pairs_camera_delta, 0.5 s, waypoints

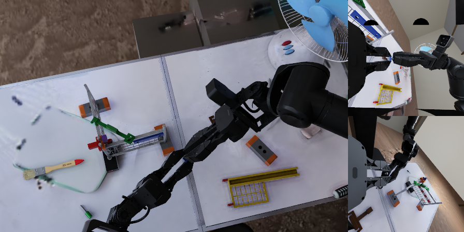R 43 99 962, -67 58 47, -3 -64 76, 19. L 37 109 1006, 63 -58 51, 68 74 0, 14. Camera 1112, 0 -34 -94

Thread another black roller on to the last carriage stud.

R: position x=-1 y=+0 z=+0 rotation rx=-0.3 ry=+0.3 rz=-0.6 grip=+15 | L: position x=+1 y=+1 z=+0 rotation rx=+0.1 ry=+0.1 rz=+0.1 grip=-14
